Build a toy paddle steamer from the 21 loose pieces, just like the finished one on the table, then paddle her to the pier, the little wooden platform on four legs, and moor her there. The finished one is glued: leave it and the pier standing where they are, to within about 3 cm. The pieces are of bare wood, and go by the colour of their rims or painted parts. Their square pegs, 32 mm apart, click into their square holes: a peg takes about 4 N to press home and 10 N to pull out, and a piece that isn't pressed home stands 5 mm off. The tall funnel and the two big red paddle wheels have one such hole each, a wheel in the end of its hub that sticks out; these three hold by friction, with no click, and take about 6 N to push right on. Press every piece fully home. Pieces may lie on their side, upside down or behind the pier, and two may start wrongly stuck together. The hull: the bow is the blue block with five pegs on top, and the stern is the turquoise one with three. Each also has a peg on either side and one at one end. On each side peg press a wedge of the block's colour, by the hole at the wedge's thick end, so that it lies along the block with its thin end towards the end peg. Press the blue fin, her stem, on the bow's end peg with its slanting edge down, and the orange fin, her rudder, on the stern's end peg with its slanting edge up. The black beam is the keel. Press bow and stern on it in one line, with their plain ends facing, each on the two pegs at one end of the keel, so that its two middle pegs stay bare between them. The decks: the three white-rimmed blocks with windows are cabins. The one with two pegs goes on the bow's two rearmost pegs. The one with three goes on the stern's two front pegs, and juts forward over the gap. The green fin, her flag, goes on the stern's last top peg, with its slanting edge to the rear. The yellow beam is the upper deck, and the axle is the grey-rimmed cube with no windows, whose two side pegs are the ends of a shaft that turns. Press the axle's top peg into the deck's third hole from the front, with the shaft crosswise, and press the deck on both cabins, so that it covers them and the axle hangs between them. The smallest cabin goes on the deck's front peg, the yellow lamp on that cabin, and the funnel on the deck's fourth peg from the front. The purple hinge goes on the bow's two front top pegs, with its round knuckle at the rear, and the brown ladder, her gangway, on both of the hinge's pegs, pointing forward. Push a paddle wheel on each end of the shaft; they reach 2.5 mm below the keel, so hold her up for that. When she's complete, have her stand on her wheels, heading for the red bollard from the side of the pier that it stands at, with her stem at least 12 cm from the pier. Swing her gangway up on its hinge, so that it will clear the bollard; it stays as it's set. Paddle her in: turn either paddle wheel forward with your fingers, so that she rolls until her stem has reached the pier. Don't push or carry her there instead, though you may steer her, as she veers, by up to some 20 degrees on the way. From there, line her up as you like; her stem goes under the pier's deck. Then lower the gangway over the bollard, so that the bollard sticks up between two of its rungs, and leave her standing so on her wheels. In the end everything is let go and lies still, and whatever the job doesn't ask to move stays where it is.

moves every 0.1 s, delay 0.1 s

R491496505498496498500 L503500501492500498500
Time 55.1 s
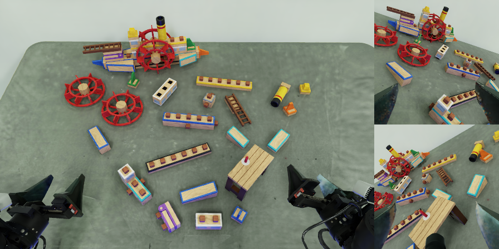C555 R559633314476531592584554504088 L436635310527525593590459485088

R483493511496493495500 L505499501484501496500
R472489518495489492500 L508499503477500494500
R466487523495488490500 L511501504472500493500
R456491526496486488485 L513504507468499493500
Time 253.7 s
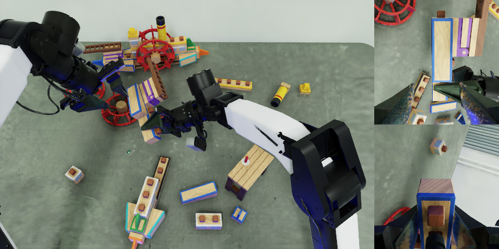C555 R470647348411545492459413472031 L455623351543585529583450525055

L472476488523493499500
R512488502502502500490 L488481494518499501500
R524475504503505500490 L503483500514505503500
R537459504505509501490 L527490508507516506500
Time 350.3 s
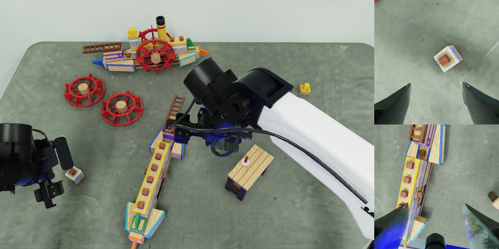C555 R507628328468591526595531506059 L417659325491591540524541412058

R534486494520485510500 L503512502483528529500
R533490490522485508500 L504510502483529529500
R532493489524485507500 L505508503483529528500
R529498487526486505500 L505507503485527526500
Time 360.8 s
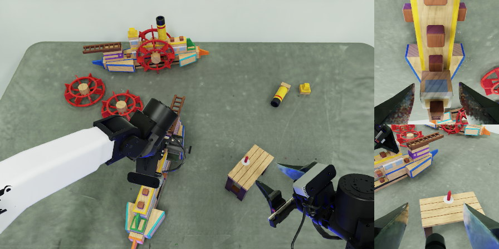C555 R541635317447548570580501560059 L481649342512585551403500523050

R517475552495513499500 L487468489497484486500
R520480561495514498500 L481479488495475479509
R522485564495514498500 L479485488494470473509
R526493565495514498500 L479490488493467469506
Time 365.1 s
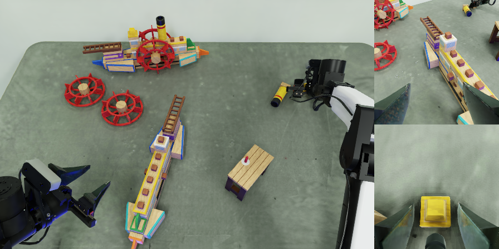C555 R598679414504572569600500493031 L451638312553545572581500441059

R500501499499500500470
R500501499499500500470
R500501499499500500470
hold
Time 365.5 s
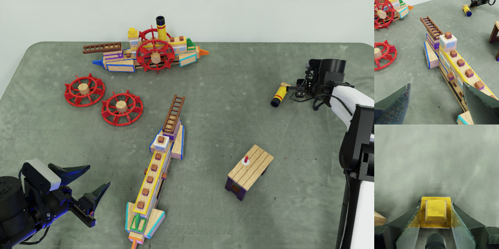C555 R598679414504572569600501493031 L451638312553545572581500441059

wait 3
R495486495500499500490
R490472491500498500490
R472464490500493500490
R457462493501488499490
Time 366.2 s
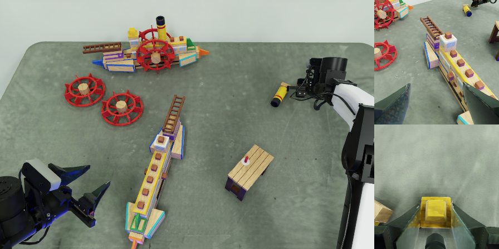C555 R595672411503573568600501495031 L451638312553545572581500441059

R438472493500483500490
R430479491499481500490
R428480488499480500490
R429479485500479500490
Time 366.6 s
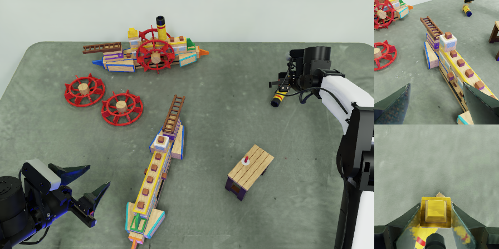C555 R570664407488575566598500517031 L451638312553545572581500441059

R430478482501479500490
R431478479501479500490
R432478474501479500490
R433478471500478500490
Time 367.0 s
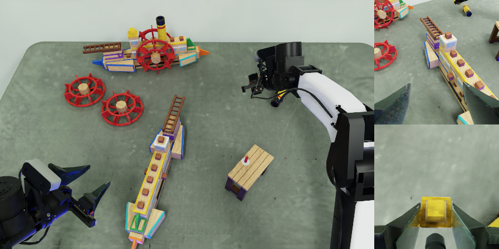C555 R547659401474575561592500539031 L451638312553545572581500441059

R435478467500478500490
R436478464501478501490
R439478460501479501490
R441478458501478501490
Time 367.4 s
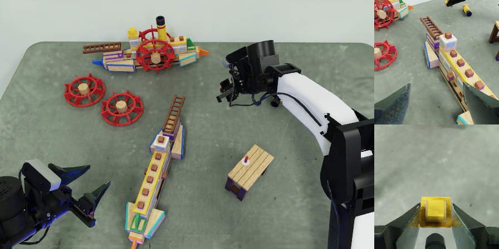C555 R522652388458575551578501562031 L451638312553545572581500441059

R444478454501478501490
R446478451501478501490
R449478447502478502490
R451479444502477502490
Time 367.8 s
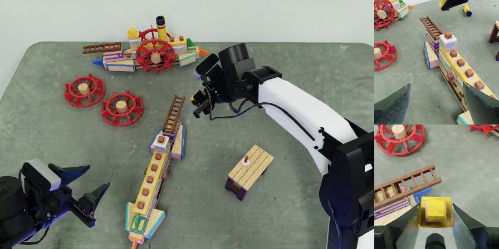C555 R499645368444575537556501583031 L451638312553545572581500441059

R456479444501478502490
R460479444501479502490
R471486453501483502490
R478492461501486502490
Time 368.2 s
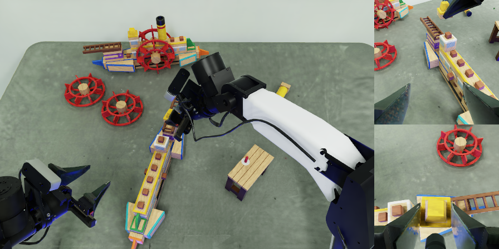C555 R483639348436574522533501595031 L451638312553545572581500441059

R488503477501491502490
R494508488501495502490
R497503496501497502490
R497496499502498502490
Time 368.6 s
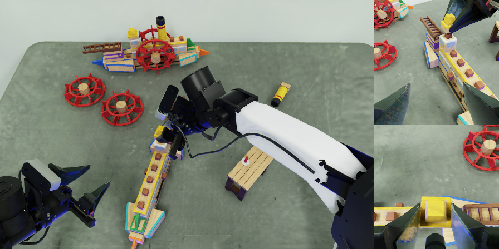C555 R481643342435574516526502596031 L451638312553545572581500441059

R497493500502498502490
R498494500501499502490
R499494499
R499495499
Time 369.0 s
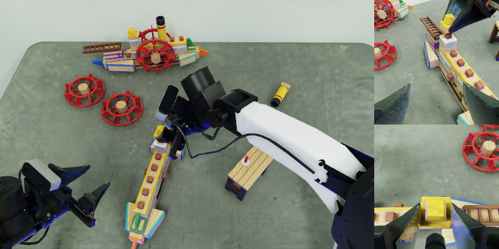C555 R481642342435574517526501597031 L451638312553545572581500441059

R499495499
R499496500
R499497500
hold
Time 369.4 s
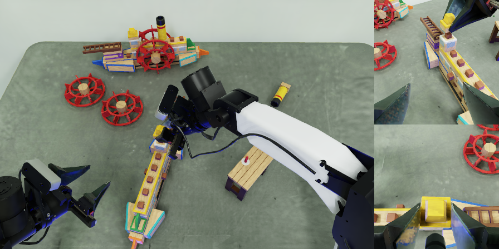C555 R480642342434573516525501597031 L451638312553545572581500441059

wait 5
R500503498500498500490
R499507496500497500490
R499508497
R500506499
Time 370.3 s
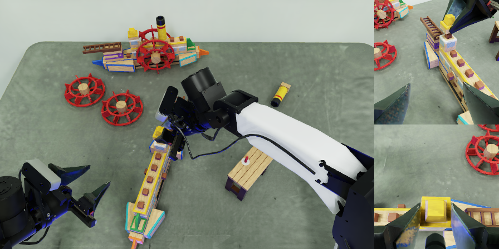C555 R480643341433573515523501597031 L451638312553545572581500441059

R500504500
R500503500
R500502500
R500503499
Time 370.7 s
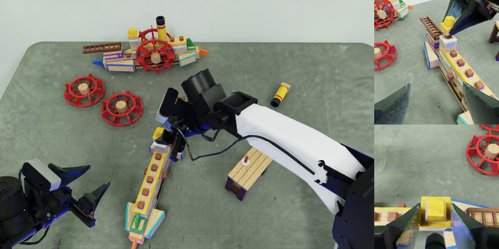C555 R480643341433572515523501597031 L451638312553545572581500441059

R500503499
R500502500
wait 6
R500502499
R500503499
R500504500
R500503501
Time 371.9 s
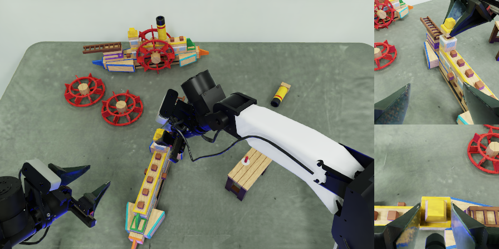C555 R480644341433573515523501597031 L451638312553545572581500441059

R500503501
R500504500
R502509499499500498490
R505514497497501497490
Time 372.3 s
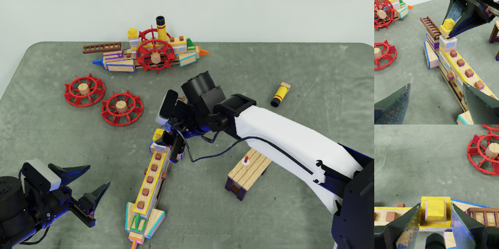C555 R480645341433572515522501598031 L451638312553545572581500441059

R508520495495501494490
R510525493494502492490
R512528492493502492490
R513529492493502491490
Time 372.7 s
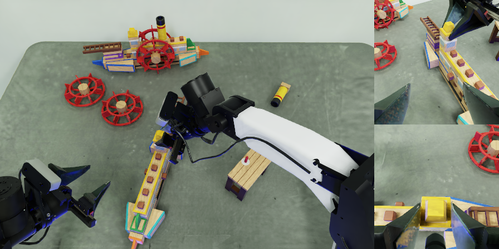C555 R480647341433573514522501598031 L451638312553545572581500441059

R512526492493502492490
R512525492494502492490
R505511496497501497490
R500496500501500501490
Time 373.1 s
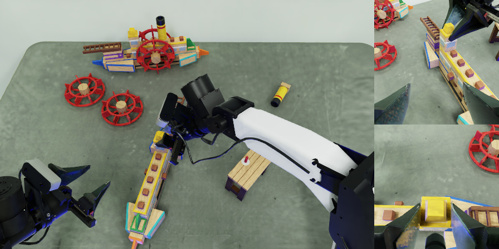C555 R480647341433573514522501598031 L451638312553545572581500441059

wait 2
R501501499
R501502499
R501501499
hold
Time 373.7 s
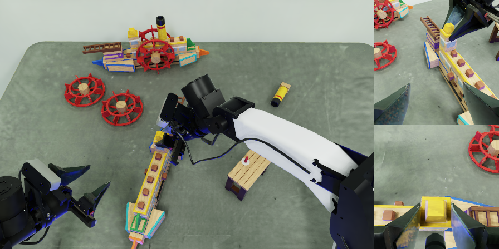C555 R480647341433572515522500598031 L451638312553545572581500441059

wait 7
R501501500500501499521
R501501500500501499521
R501501501500500500518
R497495503
